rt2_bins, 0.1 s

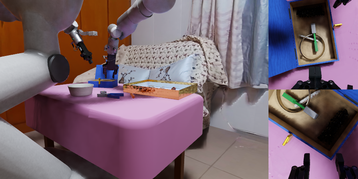R 431 -46 76, 21 25 -94, 66 -75 -6, 37. L 467 104 152, 4 -52 -85, -100 3 -6, 0. Camera -518 -566 180, 92 35 -17, 36 -93 -1

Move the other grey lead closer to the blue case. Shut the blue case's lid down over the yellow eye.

0 126 126 127 127 127 136 114 136 127 132 121 128 131 255
